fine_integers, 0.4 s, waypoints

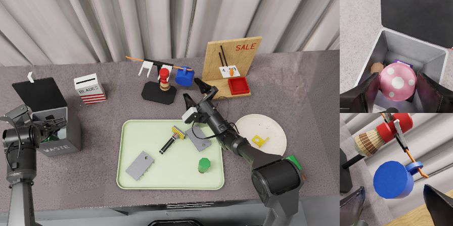R 494 -89 115, 87 49 6, 20 -47 86, 79. L 336 401 148, 49 27 -83, 48 -87 0, 52. Camera 17 -8 848, 46 0 -89, -3 -100 -2
49357,-8879,11532,13774,13453,19728,7917,33599,40131,14813,-27825,-7188,-8471,5226

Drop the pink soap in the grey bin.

49365,-8881,11542,13780,13445,19730,8042,34608,40112,13980,-27816,-7113,-8911,4494
